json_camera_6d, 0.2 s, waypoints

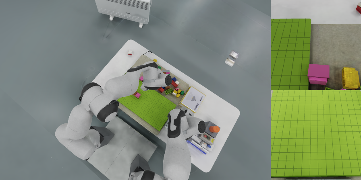R 276 208 1088, -32 1 95, 60 -77 22, 62. L 88 -86 1209, -44 -9 89, 59 -77 22, 60. Camera 1267, 0 -27 -96
{"right": {"position": [0.276, 0.208, 1.088], "rotation": [-0.735, -0.634, -0.242, 0.596, -0.774, 0.215], "gripper": 0.062}, "left": {"position": [0.088, -0.086, 1.209], "rotation": [-0.671, -0.627, -0.396, 0.594, -0.774, 0.219], "gripper": 0.060}}

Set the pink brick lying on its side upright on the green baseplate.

{"right": {"position": [0.278, 0.207, 1.094], "rotation": [-0.732, -0.634, -0.249, 0.594, -0.774, 0.221], "gripper": 0.062}, "left": {"position": [0.089, -0.089, 1.213], "rotation": [-0.660, -0.623, -0.420, 0.596, -0.774, 0.211], "gripper": 0.062}}
